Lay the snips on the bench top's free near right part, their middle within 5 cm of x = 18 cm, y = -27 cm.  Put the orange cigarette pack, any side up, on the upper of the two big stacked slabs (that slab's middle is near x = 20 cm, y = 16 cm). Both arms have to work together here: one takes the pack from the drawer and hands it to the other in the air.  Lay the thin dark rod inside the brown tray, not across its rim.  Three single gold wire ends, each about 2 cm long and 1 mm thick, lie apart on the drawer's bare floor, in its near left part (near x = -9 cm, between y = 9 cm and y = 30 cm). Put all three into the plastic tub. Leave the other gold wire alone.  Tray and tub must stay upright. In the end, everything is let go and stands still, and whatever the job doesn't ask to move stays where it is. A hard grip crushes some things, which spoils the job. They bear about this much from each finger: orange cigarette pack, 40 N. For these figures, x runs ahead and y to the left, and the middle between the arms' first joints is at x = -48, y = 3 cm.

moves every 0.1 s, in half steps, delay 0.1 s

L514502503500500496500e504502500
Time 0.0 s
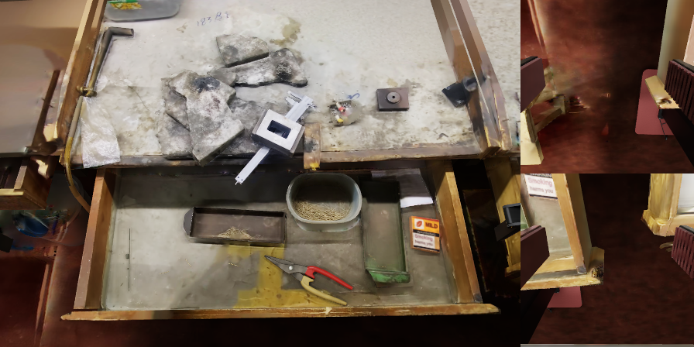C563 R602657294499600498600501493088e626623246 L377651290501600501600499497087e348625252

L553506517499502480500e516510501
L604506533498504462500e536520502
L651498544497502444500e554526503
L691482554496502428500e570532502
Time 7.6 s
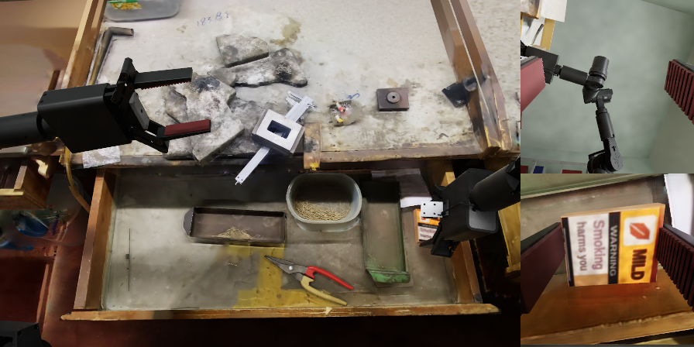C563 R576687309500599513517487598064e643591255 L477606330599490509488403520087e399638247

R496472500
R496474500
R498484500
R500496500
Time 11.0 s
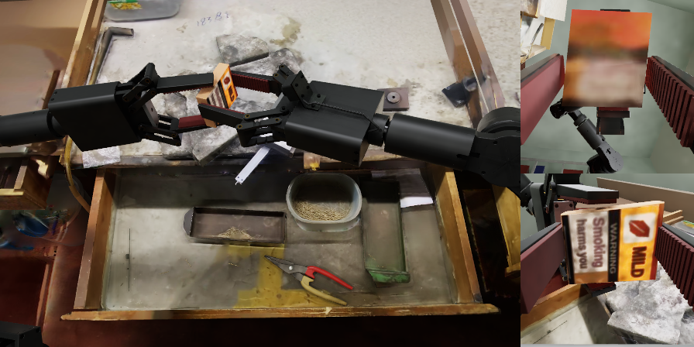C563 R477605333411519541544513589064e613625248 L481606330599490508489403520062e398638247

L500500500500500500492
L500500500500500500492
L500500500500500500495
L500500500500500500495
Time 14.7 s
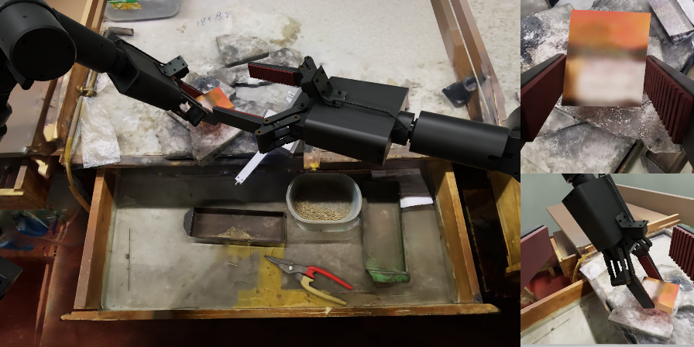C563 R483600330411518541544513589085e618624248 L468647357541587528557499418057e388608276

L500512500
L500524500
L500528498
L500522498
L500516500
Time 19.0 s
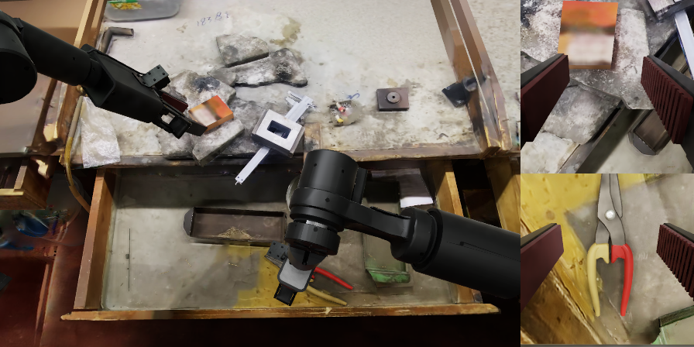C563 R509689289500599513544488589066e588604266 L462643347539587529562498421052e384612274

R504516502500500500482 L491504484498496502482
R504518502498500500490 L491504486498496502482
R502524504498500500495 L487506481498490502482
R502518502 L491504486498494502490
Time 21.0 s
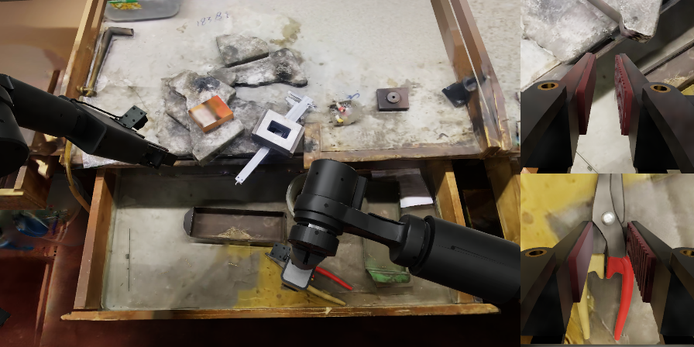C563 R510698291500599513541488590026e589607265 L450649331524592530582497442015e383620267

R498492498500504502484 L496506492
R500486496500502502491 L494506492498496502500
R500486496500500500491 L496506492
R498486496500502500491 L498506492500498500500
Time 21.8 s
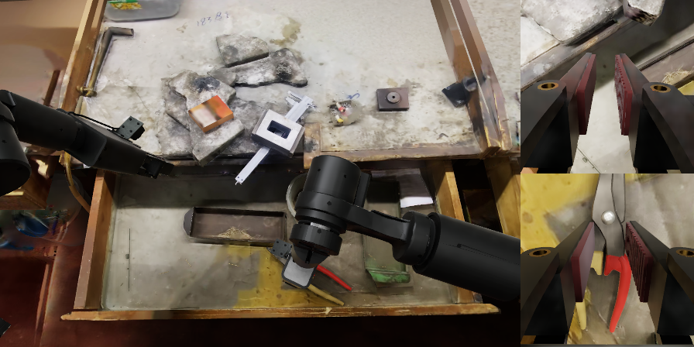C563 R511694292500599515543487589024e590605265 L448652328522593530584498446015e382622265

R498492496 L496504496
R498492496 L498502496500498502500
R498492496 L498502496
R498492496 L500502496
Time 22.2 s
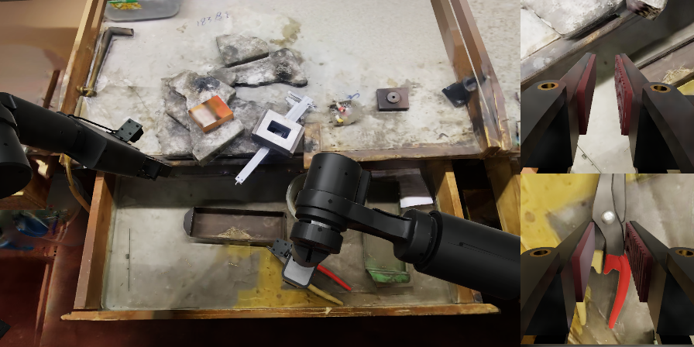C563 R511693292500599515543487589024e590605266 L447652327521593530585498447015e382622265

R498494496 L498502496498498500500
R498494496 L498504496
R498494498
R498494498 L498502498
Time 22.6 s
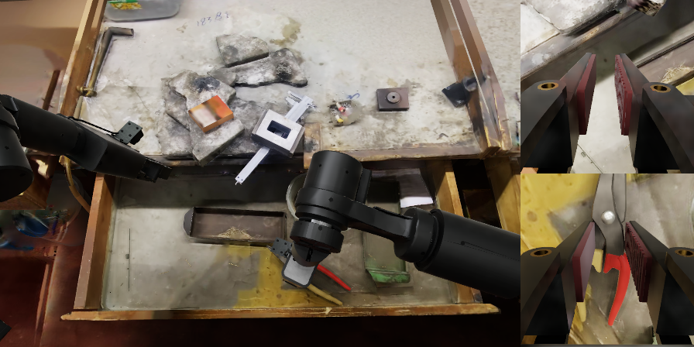C563 R511692292500599515543487589024e590604266 L447653326520593529585498448015e383622265

R498494496 L498502496500498500500
R498494496 L498504496
R498494498
R498494498 L498502498
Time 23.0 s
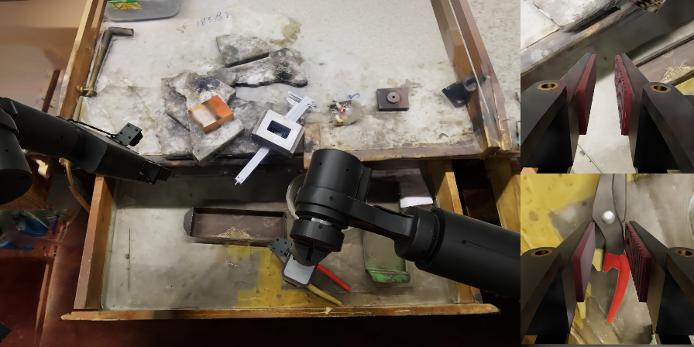C563 R511691291500599514543487589023e590604266 L447653326520594529586498449015e382623264

R498494496 L498502498500498500500
R498494496 L498502498
R498494498 L500502498
R498496498
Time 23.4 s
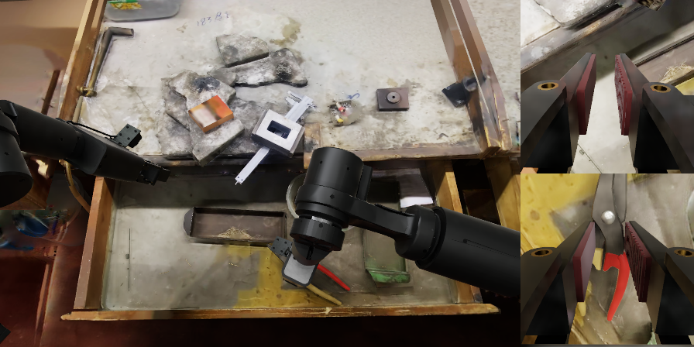C563 R511690291500599514543487589023e590604266 L446654325520594529586498450015e382623264

hold
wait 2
R509484516500498500490e504496502
R537444558504494496490e519486509
R573400602508488492485e531476514
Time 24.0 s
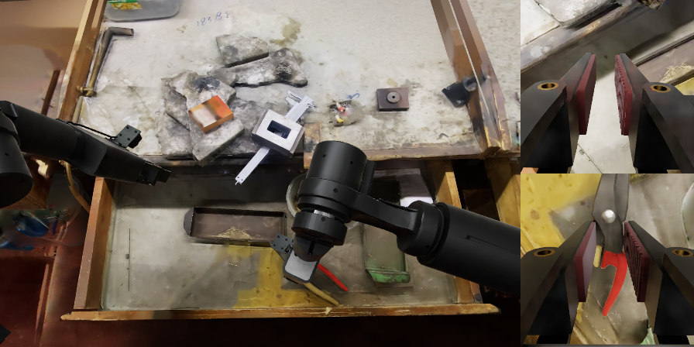C563 R512687293500599514542488590017e591603267 L446654325520594529586498450015e382623264

R596374621510486491490e541470518
R600376609510490493494e541468516
R500500500500500500500
R500500500500500500500
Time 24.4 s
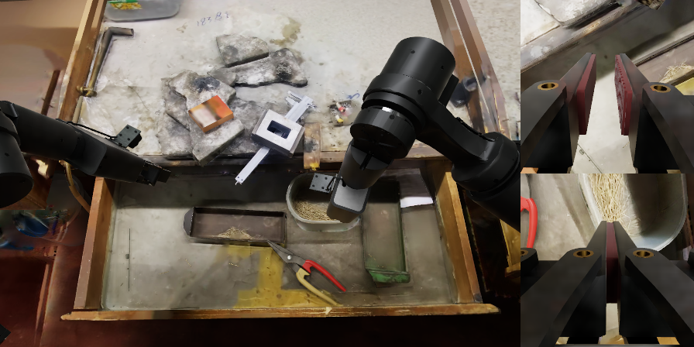C563 R527667312504598519537481591000e597598270 L446654325520594529586498450015e382623264

R517482511500492498500
R517480523
R502498504
R502500502
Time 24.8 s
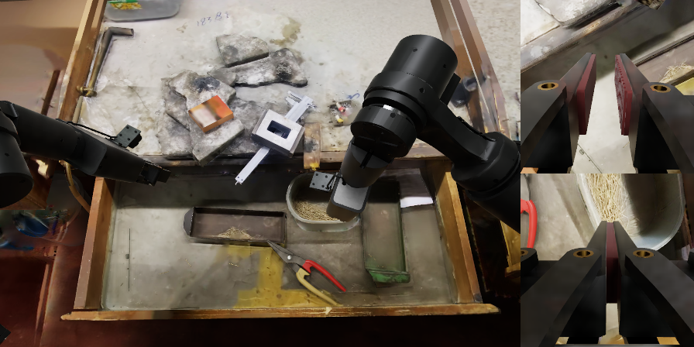C563 R528665312503598518536482592000e597599269 L446654325520594529586498450015e382623264

hold
R496506494500500500540
R489514487500504504540
R485518481500506506540
R485518481500506504540
R487512487500504502526
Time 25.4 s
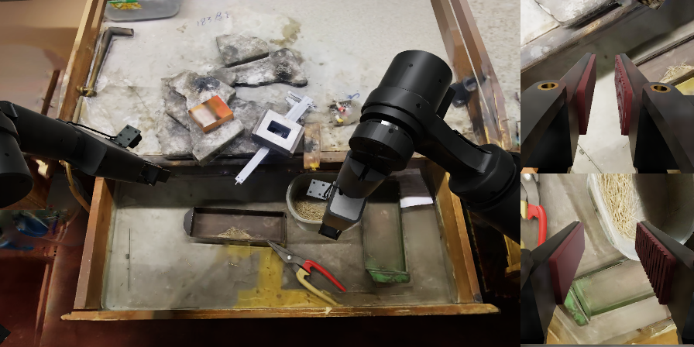C563 R526668309502598518539483590045e597601268 L446654325520594529586498450015e382623264

R487510489500504504515
R485514485502504504500
R485516483502504504500
R485516481500506504500
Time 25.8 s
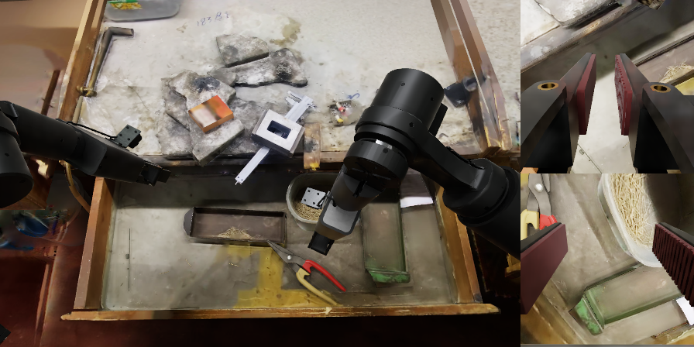C563 R523671306499598519543483589065e596604267 L446654325520594529586498450015e382623264

R489512487
R487512487500504504500
R485516485500506506500
R485518481500504506500
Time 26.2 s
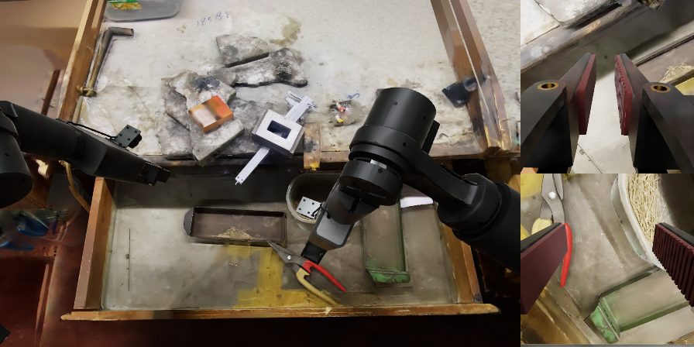C563 R520673303497598519547484587065e596607265 L446654325520594529586498450015e382623264

R485516481500506504500
R489512487
R489512489500502504500
R487512487500504504500
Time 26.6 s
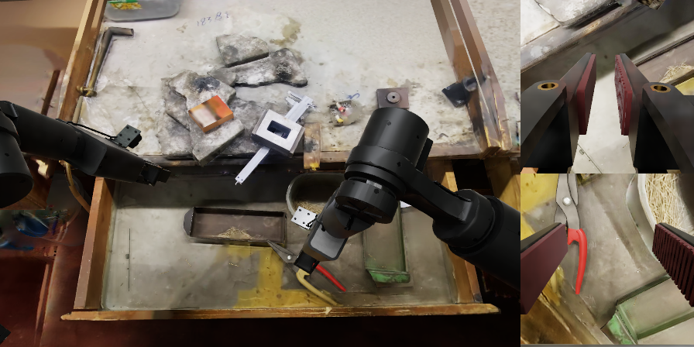C563 R517676300495598519551486585065e596610263 L446654325520594529586498450015e382623264

R489512487500504504500
R489512487502504504500
R491512488
R489510489500502502500
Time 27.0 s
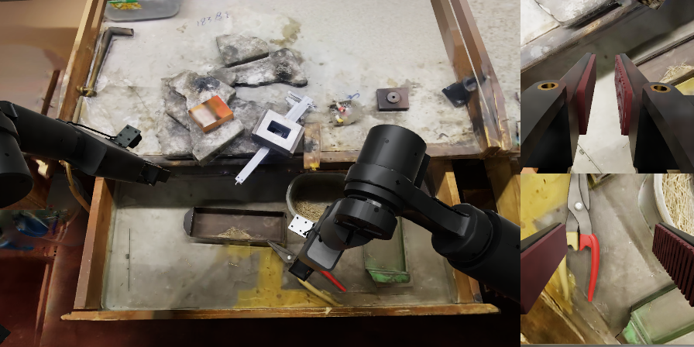C563 R515679297493598520554487583065e596613261 L446654325520594529586498450015e382623264

R494506492
R494506494500502502500
R494506494
R494506492500502502500
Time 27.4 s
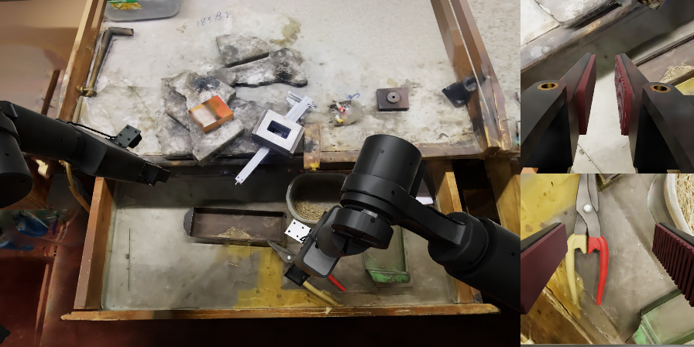C563 R513680295492598520556488582065e596614260 L446654325520594529586498450015e382623264

R494506494
R496506496500502502500
R496504494
R498504494
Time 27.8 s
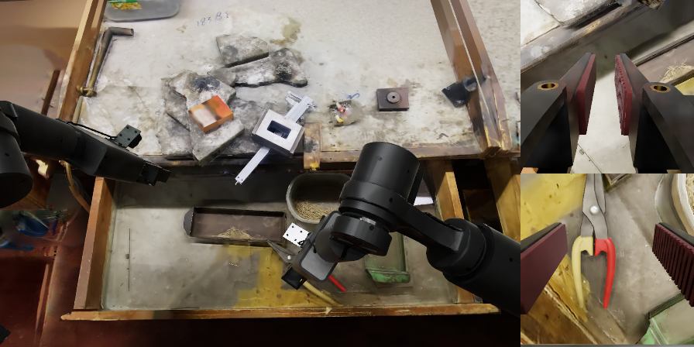C563 R512681294491597520557488581065e595615259 L446654325520594529586498450015e382623264

R496504496500502500500
R496504498
R496502498
R498502498502502502500
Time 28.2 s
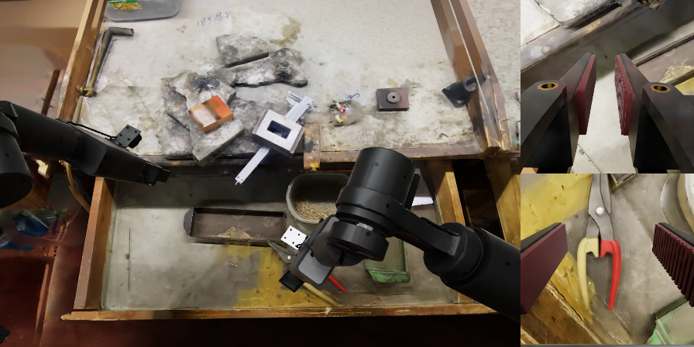C563 R511682293491597521558489581065e595616259 L446654325520594529586498450015e382623264

R498504496
R498504496
R498502498
R498502498
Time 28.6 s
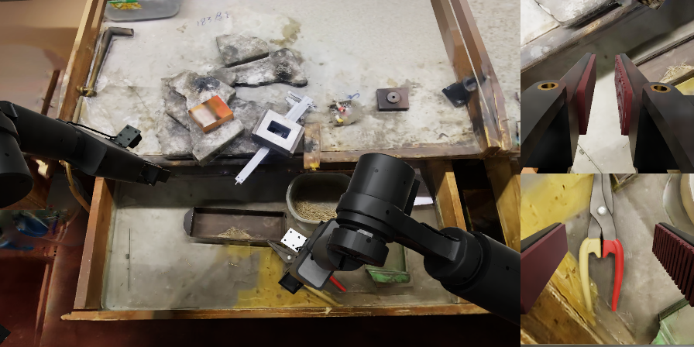C563 R511683293490597521559488580065e595617258 L446654325520594529586498450015e382623264

R498504498500502502500
R498504496
R498502496
R498502498
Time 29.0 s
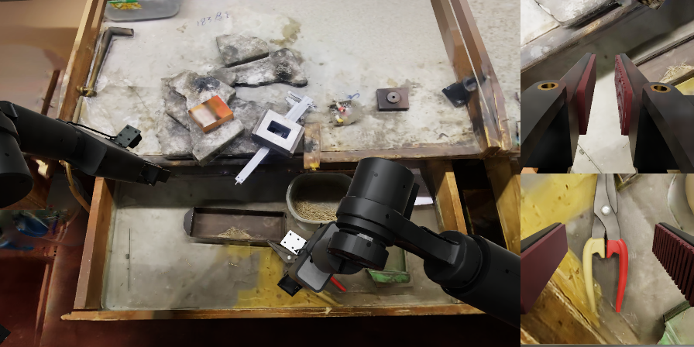C563 R511683292490597521560489579065e595617258 L446654325520594529586498450015e382623264

hold
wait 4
R496512502500502500491
R494524502498502500491
R496524502498500498482
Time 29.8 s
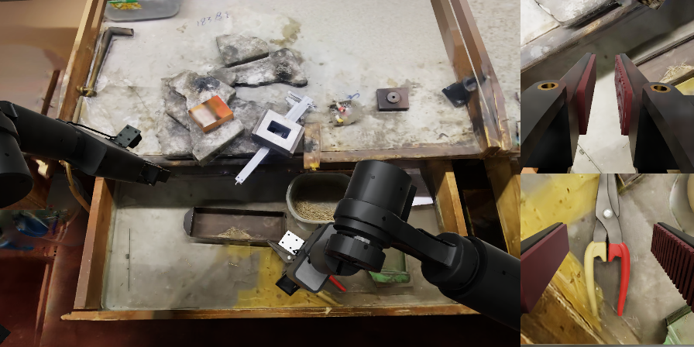C563 R509685292489597521561489579060e595618257 L446654325520594529586498450015e382623264

R498522504498500498490
R496526504498502500494
R496522504
R498522502
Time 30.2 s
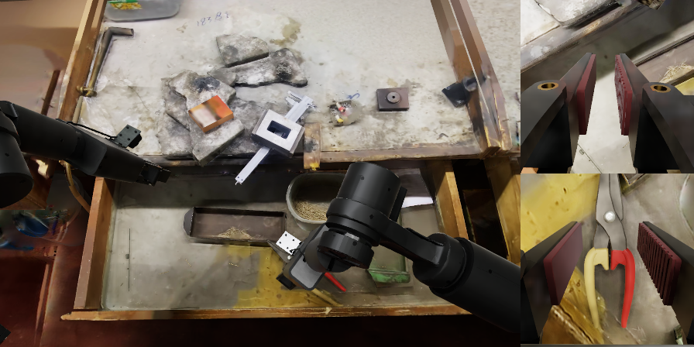C563 R509690293490597520561490578044e594619256 L446654325520594529586498450015e382623264

R496526504
R498524504
R498516502
R500512502
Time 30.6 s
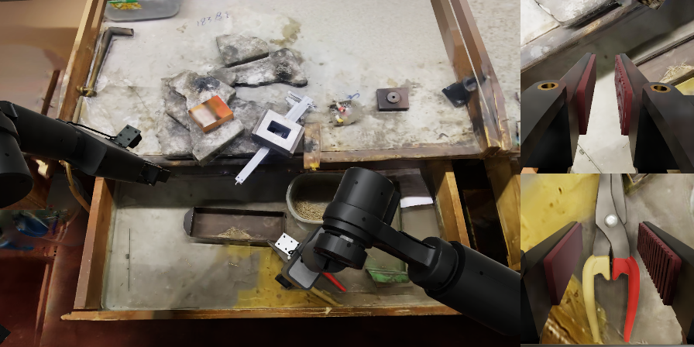C563 R508694294490597520562490578044e593620255 L446654325520594529586498450015e382623264

R500506500
hold
R500500500500500500491
R500500500500500500491
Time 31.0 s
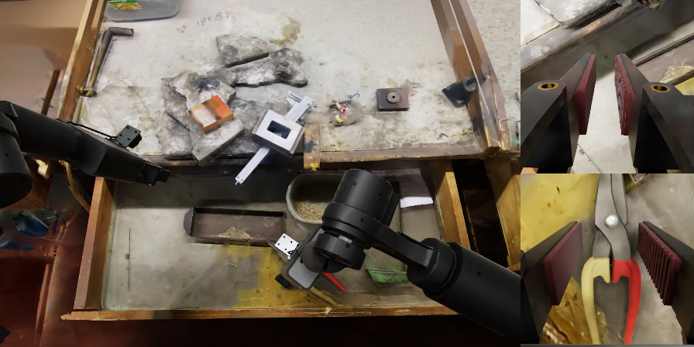C563 R508696294490597520562490578043e593621255 L446654325520594529586498450015e382623264

R500500500500500500482
R500500500500500500482
R500500500500500500482
R500500500500500500491
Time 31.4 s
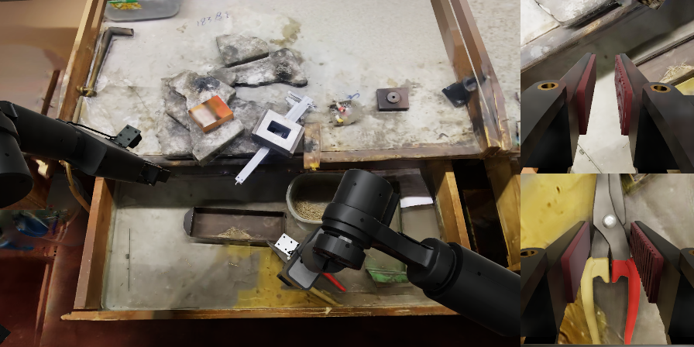C563 R508696294490597520562490578032e593621255 L446654325520594529586498450015e382623264

R500500500500500500491
R500500500500500500491
hold
R500488500
R502476498
R502470498
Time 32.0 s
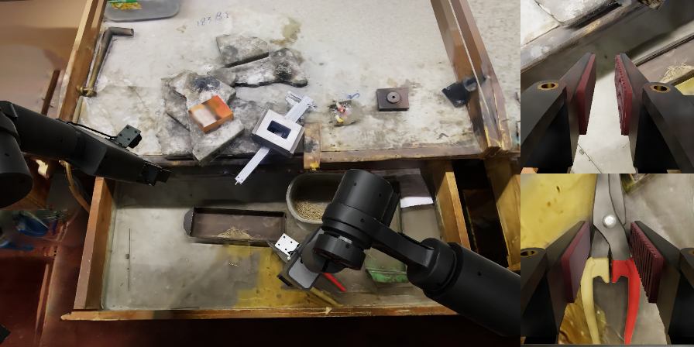C563 R508695294490597520561490578032e593621255 L446654325520594529586498450015e382623264

R500478498
R498480498
R498474500
R498470500
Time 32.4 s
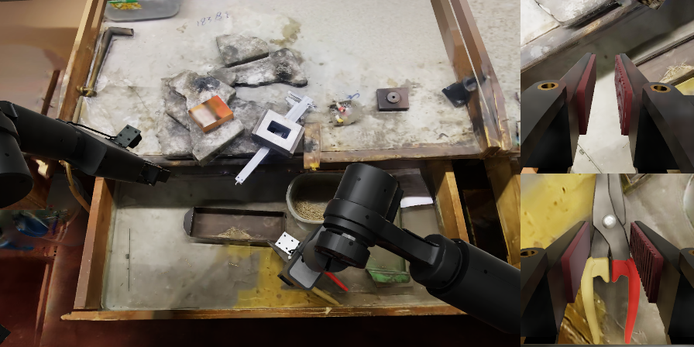C563 R508690293490598520561490578031e593619256 L446654325520594529586498450015e382623264

R498478502
R500490502
hold
hold
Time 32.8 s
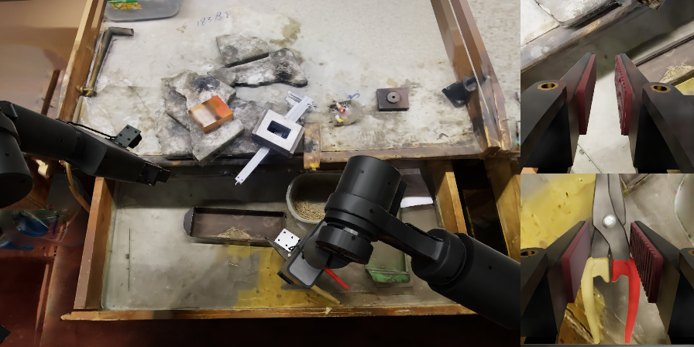C563 R508687293490598520561490578031e592617258 L446654325520594529586498450015e382623264

hold
R517468523502496494490e495484512
R558398569505488484490e492452536
R583342594507484480490e495428552
R568362573505488486490e496436542
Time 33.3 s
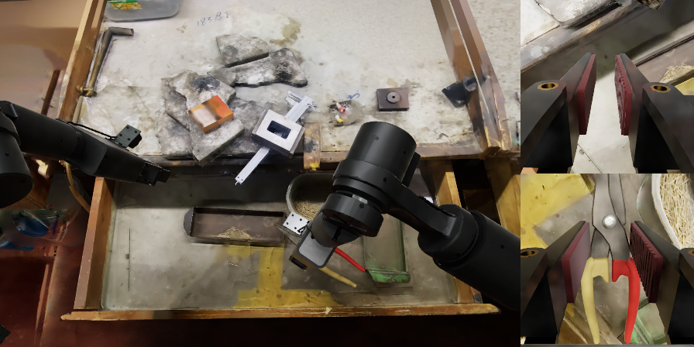C563 R516674301497598521554484582031e592613261 L446654325520594529586498450015e382623264

R530430534502496496490e499468520
R506484508
hold
hold
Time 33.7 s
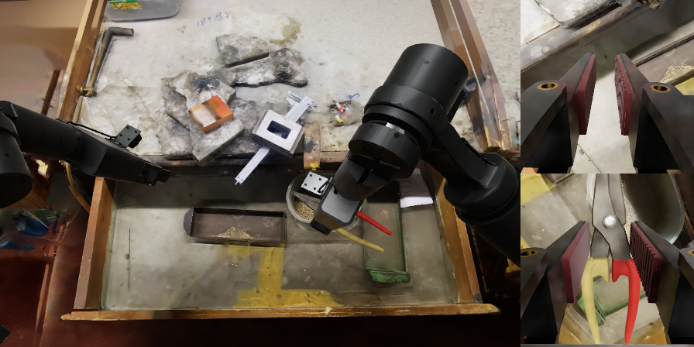C563 R522660309500597523551480584031e591605266 L446654325520594529586498450015e382623264

hold
R502500504e500500500
R507498518500498498490e500496502
R514494537500496496490e498490506
R525494555498494496490e500486508
R534490570498492496490e503480512
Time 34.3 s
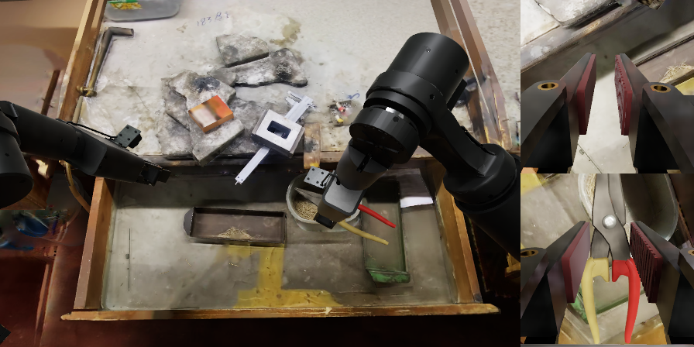C563 R525660313501598522547480586031e591604267 L446654325520594529586498450015e382623264

R542490580498492494490e501476512
R550488583498492494490e499474514
R559486585496490496490e501470514
R564486581494488496490e501468516
